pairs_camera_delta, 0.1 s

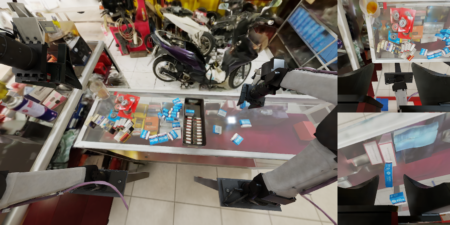R 420 -43 605, 13 18 97, 94 28 -18, 57. L -328 -90 342, 7 1 100, 100 5 -7, 87. Camera 550, -2 -48 -88

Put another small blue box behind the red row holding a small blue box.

R: position x=+1 y=-4 z=-1 rotation rx=+0.9 ry=+0.3 rz=-0.2 grip=+1 | L: position x=+0 y=+0 z=+0
